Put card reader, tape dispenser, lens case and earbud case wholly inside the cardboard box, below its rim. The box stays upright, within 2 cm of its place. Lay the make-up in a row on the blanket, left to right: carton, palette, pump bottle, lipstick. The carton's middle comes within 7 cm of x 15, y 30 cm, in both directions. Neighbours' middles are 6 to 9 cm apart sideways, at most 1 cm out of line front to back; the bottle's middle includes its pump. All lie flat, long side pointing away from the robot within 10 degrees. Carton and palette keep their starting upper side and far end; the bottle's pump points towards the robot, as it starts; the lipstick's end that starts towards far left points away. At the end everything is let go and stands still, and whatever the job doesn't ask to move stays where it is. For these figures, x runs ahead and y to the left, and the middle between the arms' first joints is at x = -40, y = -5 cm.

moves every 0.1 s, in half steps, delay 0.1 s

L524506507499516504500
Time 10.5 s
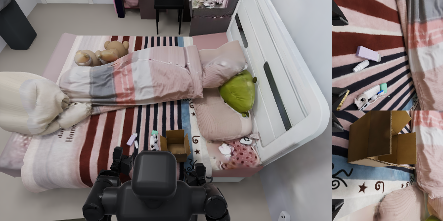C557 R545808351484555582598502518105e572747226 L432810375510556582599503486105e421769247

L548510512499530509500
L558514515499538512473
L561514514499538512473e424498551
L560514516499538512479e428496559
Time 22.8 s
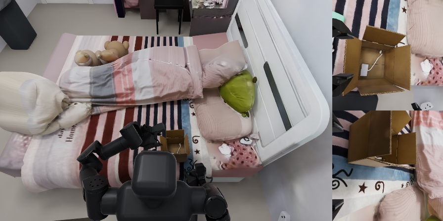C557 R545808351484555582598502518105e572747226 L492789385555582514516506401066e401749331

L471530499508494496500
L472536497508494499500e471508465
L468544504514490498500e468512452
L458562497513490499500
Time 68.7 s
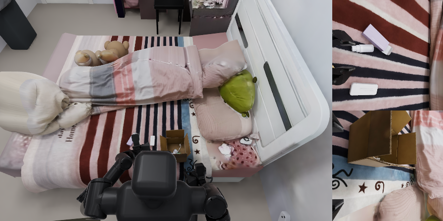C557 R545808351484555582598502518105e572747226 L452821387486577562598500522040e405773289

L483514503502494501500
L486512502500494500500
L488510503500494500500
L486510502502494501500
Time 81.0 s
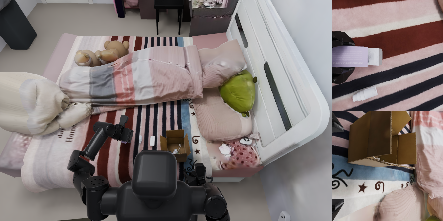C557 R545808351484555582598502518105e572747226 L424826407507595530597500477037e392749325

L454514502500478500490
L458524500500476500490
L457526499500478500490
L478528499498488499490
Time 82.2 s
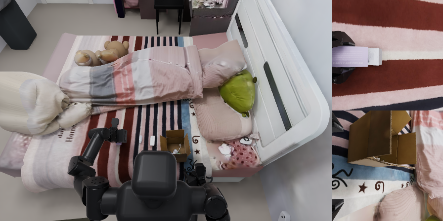C557 R545808351484555582598502518105e572747226 L411836408500595532600500499037e393752322

L501516498
L500510500497500500516
L501506498497500500516
L502500501500500500513
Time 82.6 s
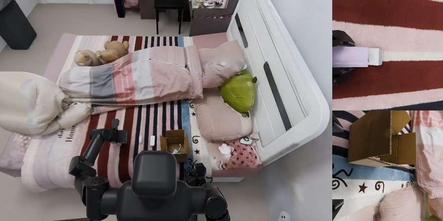C557 R545808351484555582598502518105e572747226 L411838408500595531600500500044e394753322

hold
hold
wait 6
L500476493
L502452484503502500500
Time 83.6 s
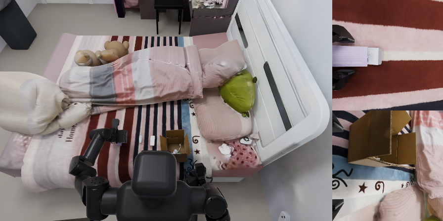C557 R545808351484555582598502518105e572747226 L412838407500595531600500500052e393753321

L533444484508508496520
L564450479511514495520
L581468479512518497514
L575480485514518498500
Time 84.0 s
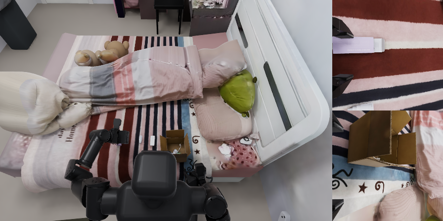C557 R545808351484555582598502518105e572747226 L420828404503593536600499494070e390754316

L570486488512516497500
L570492488512516497500
L573494488515518496500
L575496485513518495500e514522480
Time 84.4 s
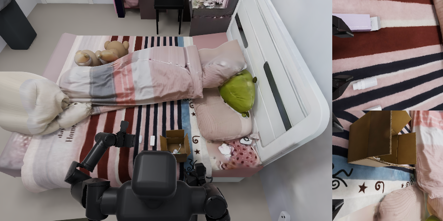C557 R545808351484555582598502518105e572747226 L433825402509589545598498483072e390756312

L574496486512518497500e516522484
L576494490513518495500
L573494491515516496500
L574498486512516497500
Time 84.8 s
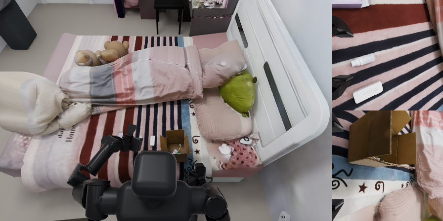C557 R545808351484555582598502518105e572747226 L448824400517584552596499470072e392760309

L574500486510516497500
L564498489510514497500
L546498491507510497500
L537504497504506498500
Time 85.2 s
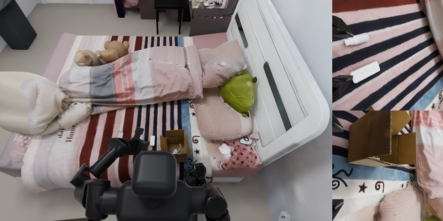C557 R545808351484555582598502518105e572747226 L461823398524579556592500461072e395762308

L534508500503504500500
L532508500503504500500
L522506504
L518504503501502498500
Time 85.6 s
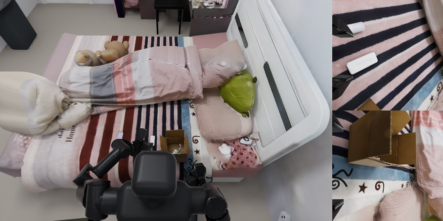C557 R545808351484555582598502518105e572747226 L467825398526578557591500458072e398763309

L516504502
L515504503502502501500
L515504503503504500500
L515504503
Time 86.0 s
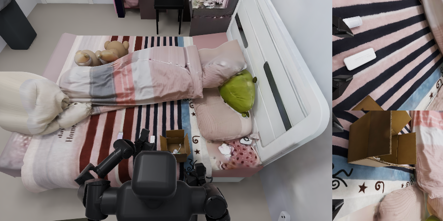C557 R545808351484555582598502518105e572747226 L470825398528577558590500457072e399764309

L509504501e511508498
L506500502
hold
hold
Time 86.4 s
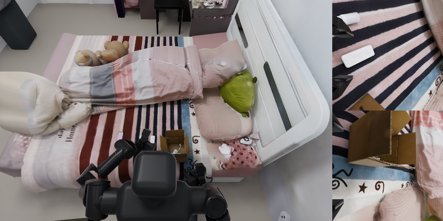C557 R545808351484555582598502518105e572747226 L472826398528576558590500456072e401765309

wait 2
L507520515
L513540529
L514546532
L512542528
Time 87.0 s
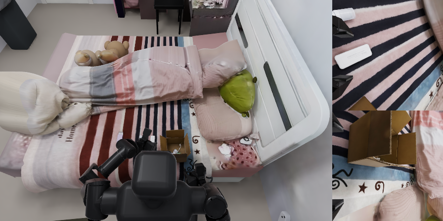C557 R545808351484555582598502518105e572747226 L474830402529576558590500456072e404766311

L508532523
L507526517
L505518513
L503514510
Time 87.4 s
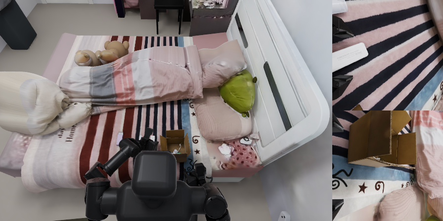C557 R545808351484555582598502518105e572747226 L476836406528576558590500456072e409766315

L503508507
L503506507
L502504504500500500460
L500502503500500500460
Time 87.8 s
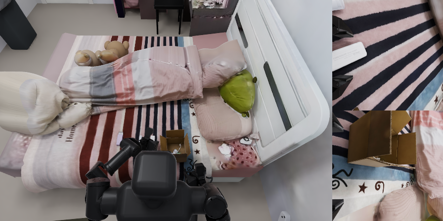C557 R545808351484555582598502518105e572747226 L476838408528576558590500456067e411766316

L500500500500500500460
L500500500500500500478
L501502498499500502488
L501502498499500502488
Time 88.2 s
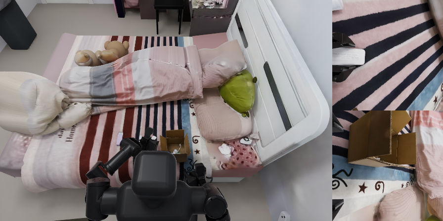C557 R545808351484555582598502518105e572747226 L476838408528576558590500456034e411766316

L500502497500502500488
L498490499
L498476499
L495460489
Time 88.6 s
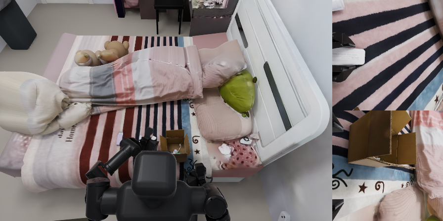C557 R545808351484555582598502518105e572747226 L476837407528577557590500456033e410766316

L492450484
L485450470
L480448459
L487466473
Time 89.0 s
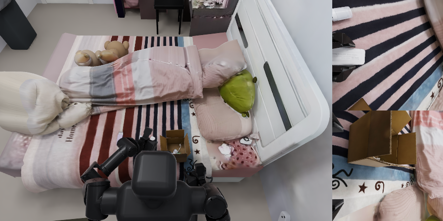C557 R545808351484555582598502518105e572747226 L473829402528577557590500456033e405765313

L499484494e501506488
L503494502e509508494
L502494504
L500494503
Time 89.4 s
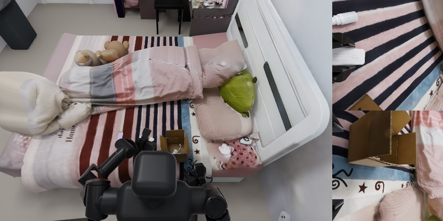C557 R545808351484555582598502518105e572747226 L472826400528577557590500456033e403766310

L500496503
L500496503
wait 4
L473492500497490500490
L443482501496482502490
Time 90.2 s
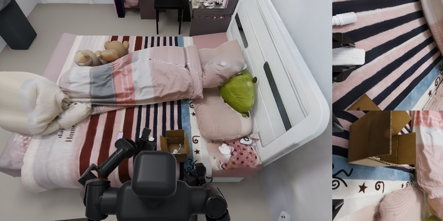C557 R545808351484555582598502518105e572747226 L472825400528577558590500457033e402766309

L425476505495478504490
L427478506496480502490
L432480506497480500490
L429490510499480502490
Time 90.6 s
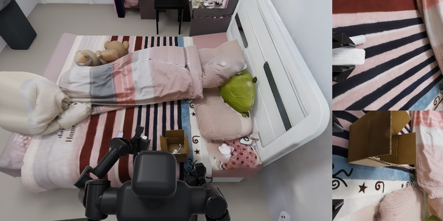C557 R545808351484555582598502518105e572747226 L458821401518579559595500470033e399765306

L430498519502480501490
L428504522502480501490e498504486
L431516524502480501490e501506488
L436524528503480500490
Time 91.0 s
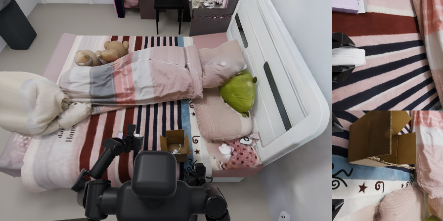C557 R545808351484555582598502518105e572747226 L444821405509578561599501484033e397765303

L440528529503480500490
L450538521501484498490
L468542514501488498490
L475540507500492500490
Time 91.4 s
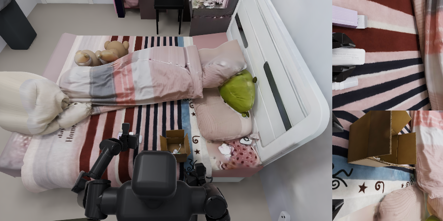C557 R545808351484555582598502518105e572747226 L434826410502577564600501496033e398766303

L490534503
L496530499500496500490
L501526498
L500520497
